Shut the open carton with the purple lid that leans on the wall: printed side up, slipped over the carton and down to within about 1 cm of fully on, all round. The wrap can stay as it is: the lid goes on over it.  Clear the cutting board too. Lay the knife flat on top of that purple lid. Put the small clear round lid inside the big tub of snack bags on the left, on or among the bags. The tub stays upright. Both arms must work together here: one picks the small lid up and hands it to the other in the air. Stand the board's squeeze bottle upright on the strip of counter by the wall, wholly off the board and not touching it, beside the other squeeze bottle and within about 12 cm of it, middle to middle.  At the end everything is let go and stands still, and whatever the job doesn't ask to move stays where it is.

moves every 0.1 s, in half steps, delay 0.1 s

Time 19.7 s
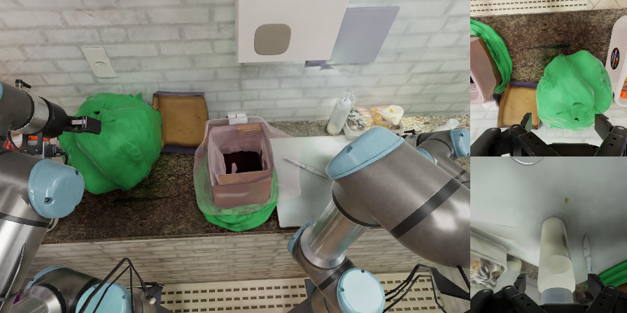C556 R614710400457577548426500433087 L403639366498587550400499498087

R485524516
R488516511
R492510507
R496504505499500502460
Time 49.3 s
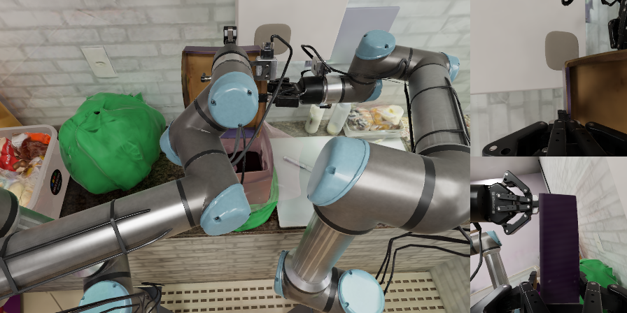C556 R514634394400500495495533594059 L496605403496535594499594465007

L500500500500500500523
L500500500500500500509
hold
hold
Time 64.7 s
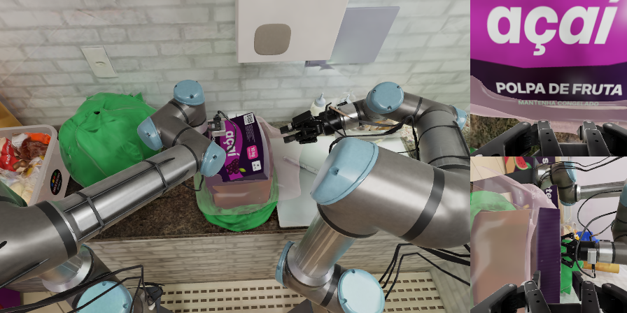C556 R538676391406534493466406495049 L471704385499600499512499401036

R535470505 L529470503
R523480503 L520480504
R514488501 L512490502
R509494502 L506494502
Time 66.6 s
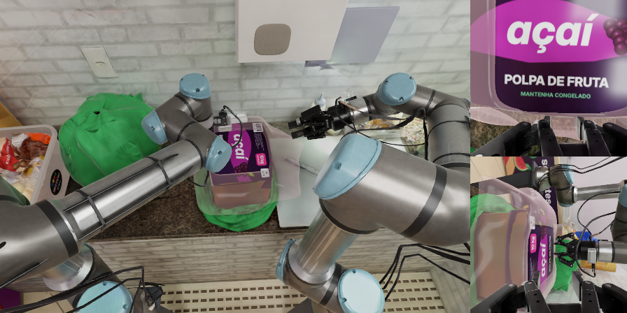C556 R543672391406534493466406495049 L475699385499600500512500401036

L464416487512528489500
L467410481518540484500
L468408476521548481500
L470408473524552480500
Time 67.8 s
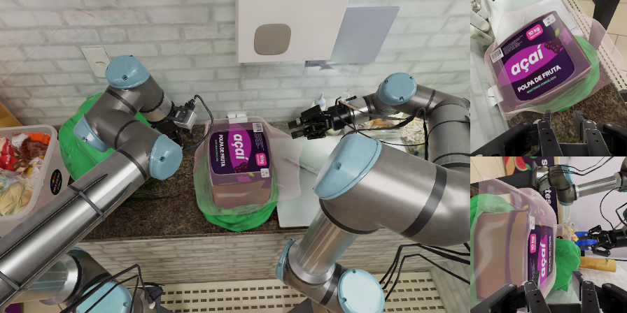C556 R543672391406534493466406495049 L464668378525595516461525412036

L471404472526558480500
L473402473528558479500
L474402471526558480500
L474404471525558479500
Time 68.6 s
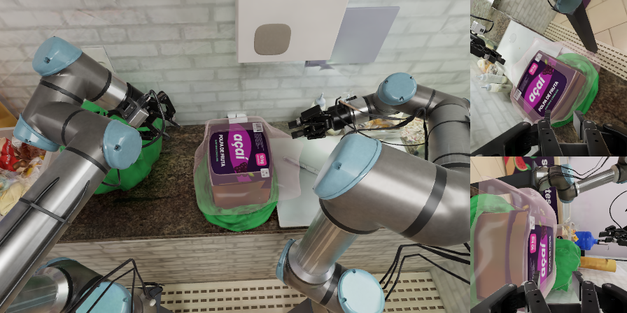C556 R543672391406534493466406495049 L458646371550585516432550446036

L473402470526558477500
L473402470526558477500
L473404470525558479500
L474404471525556479500
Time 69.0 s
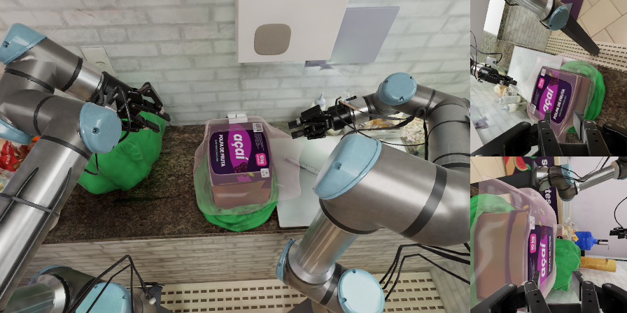C556 R543672391406534493466406495049 L455634368561579512427561469036

L474404471525556479500
L479426478519542482500
L486448486514528489500
L491470492508516493500
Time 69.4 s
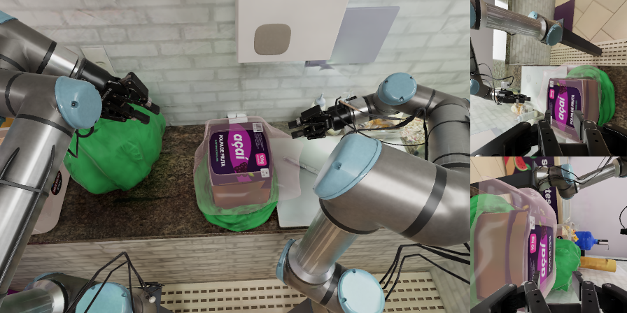C556 R543672391406534493466406495049 L452624365569572504428569491036

L495484496505508497500
L497492497
L498496499
hold
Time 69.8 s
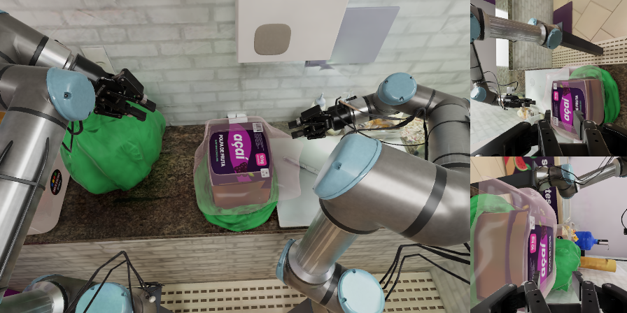C556 R543672391406534493466406495049 L451621364571571503429571497036

hold
R500504500
R499518494504494495500
R499538489509486489500
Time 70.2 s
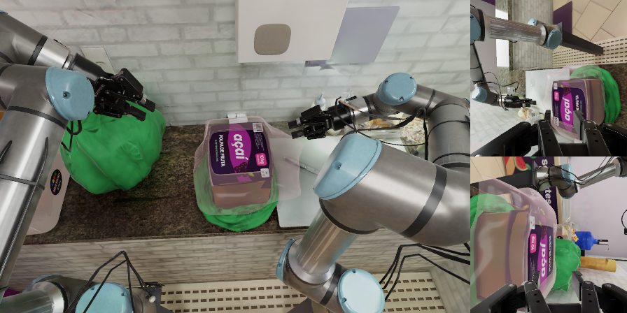C556 R543672392406534493466406495049 L451621364571571503429571497036

R499564482515476481500
R500590477521466471500
R506616474527458463500
R513636477531450455500
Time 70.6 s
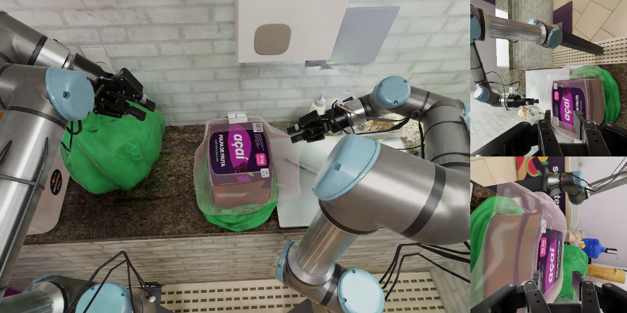C556 R543678390410541487460409487049 L451620364571571503429571497036

R522654482536444449500
R533664491541440443500
R543668501543438437500
R553666514546438434500
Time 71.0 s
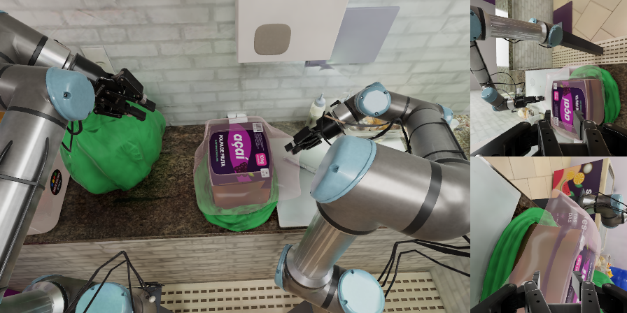C556 R545695387424561476448422464049 L451621364571571503429571497036

R560658531547440432500
R564646544548444431500
R566630556548446431500
R566610564547452432500
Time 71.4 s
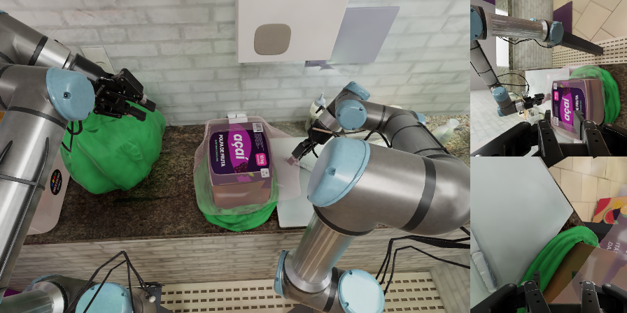C556 R552715390451584475443448437049 L451621364571571503429571497036

R563588569546456437500
R556568571543462440500
R548550567540468447500
R539534560535474454500
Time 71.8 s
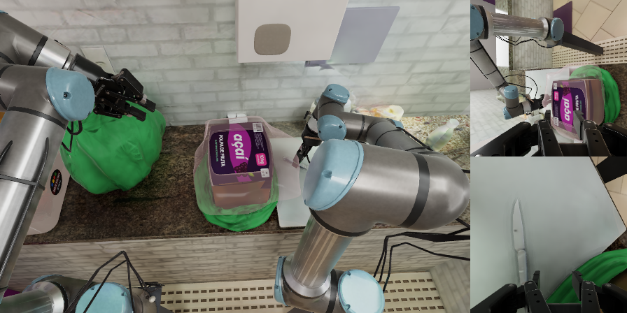C556 R560726398480597486446477419049 L451621364571571503429571497036

R531522548527480463500
R521514535520486472500
R512508523513492484500
R506506512508496491500
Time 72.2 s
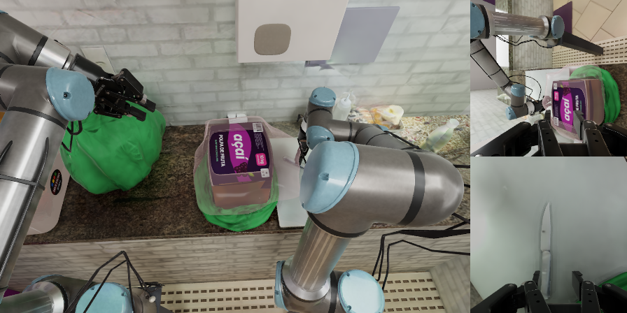C556 R564729404497600497452496413049 L451621364571571503429571497036

R503504505504498495500
hold
hold
hold
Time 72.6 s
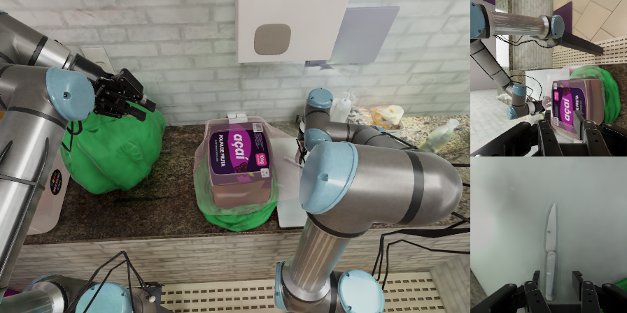C556 R565730405500600500453500412049 L451621364571571503429571497036

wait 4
R500512503
R502522504
R502534507
R502542507
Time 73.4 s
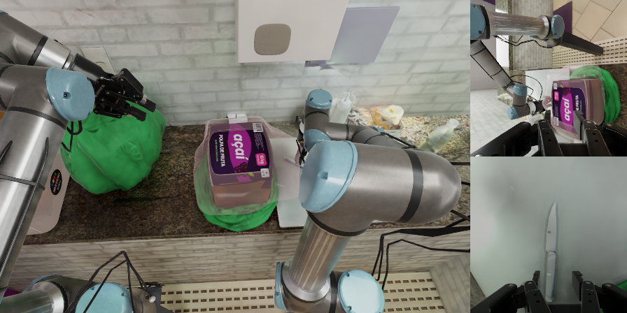C556 R565731405500600500453500412049 L451621364571571503429571497036

R503538505
R503540505500502500500
R505540507
R505542507
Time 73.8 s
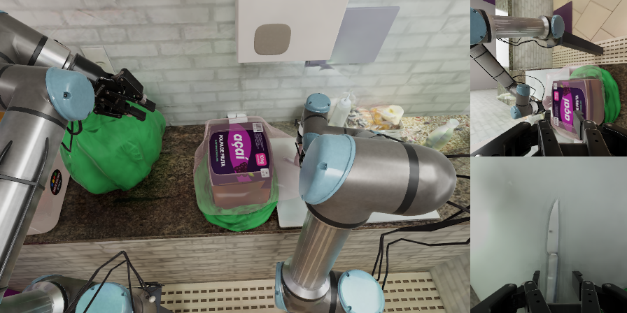C556 R565736406500600500453500412049 L451621364571571503429571497036

R507546508
R505538507500504500500
R503532505
R502526504
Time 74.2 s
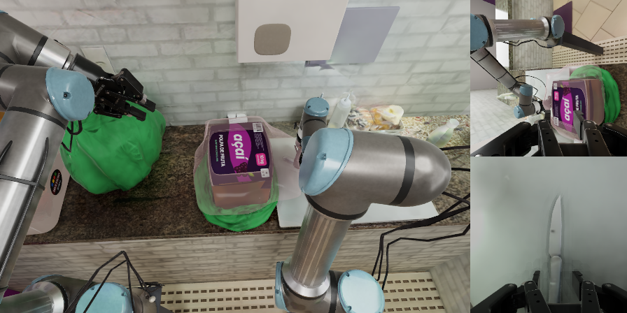C556 R565741407500600499452500412049 L451621364571571503429571497036

R503516503
R502510501
R502506501
hold
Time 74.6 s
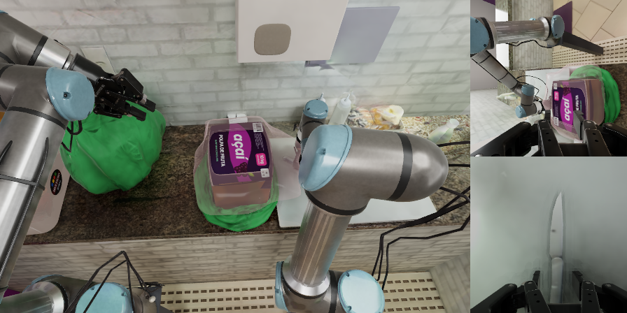C556 R565744407500600499451499413049 L451621364571571503429571497036

R502502501500500500460
R502500501500500500460
R502500501500500500460
hold
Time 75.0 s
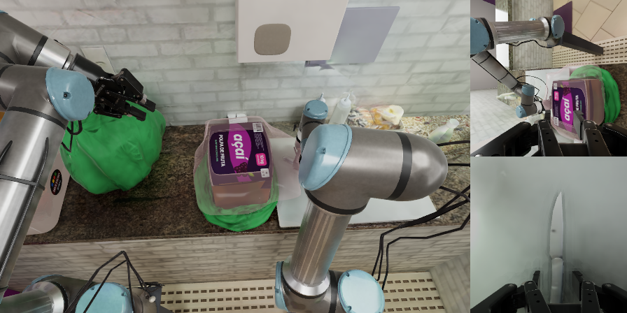C556 R565744407500600499451499413044 L451621364571571503429571497036

R502498501500500500462
R502498501500500500477
R500498500500500500483
R500500500500500500483
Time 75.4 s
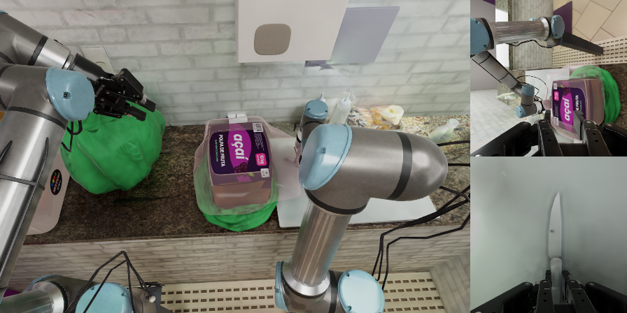C556 R566744407500600499451499413018 L451621364571571503429571497036

R500500500500500500483
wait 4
R500464500
R500430500
R480400476500506500490
R461380453500512500490
R440372431500516500490
R427368415500520500490
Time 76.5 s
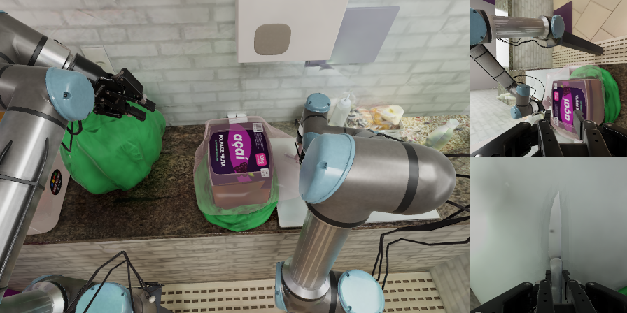C556 R564734405500600499449499414018 L451621364571571503429571497036

R419370406500522500490
R417370402500524500490
R435402424500518500490
R436402423500518500490
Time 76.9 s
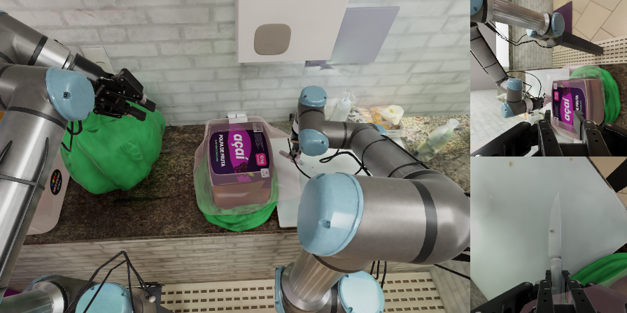C556 R555718395500600499442499419018 L451621364571571503429571497036

R435398422500518500490
R428388414500520500490
R422378409500522500490
R417372405500524500490
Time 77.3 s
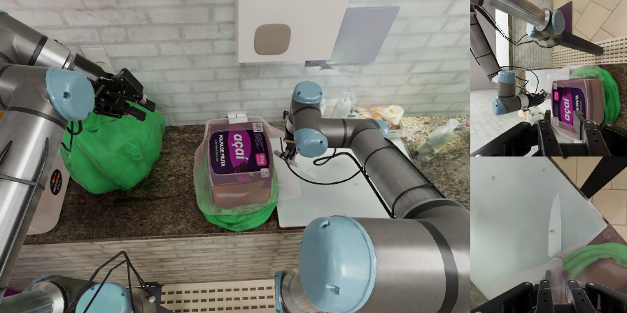C556 R547706386500600499436499423018 L451621364571571503429571497036

R417370402500524500490
R437400426502518501490
R435400424502518501490
R432396422502518501490
